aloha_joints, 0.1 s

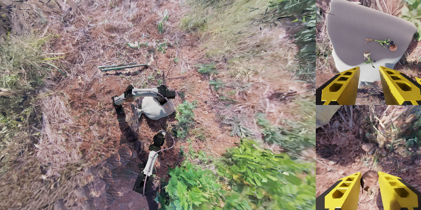R joints 43 93 45 -17 2 3, 252 -117 52, 33 26 -91, 64 -77 1, 34. L joints -24 131 127 -88 0 -36, 396 172 155, -3 0 -100, 21 -98 -1, 40. Camera 259 -66 1229, 9 19 -98, 91 -43 0
[-0.411, 2.279, 2.208, -1.532, 0.008, -0.620, 0.43, 0.757, 1.624, 0.778, -0.298, 0.040, 0.051, 0.36]

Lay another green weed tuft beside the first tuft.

[-0.414, 2.271, 2.224, -1.537, -0.009, -0.655, 0.44, 0.752, 1.584, 0.780, -0.259, 0.041, 0.055, 0.00]
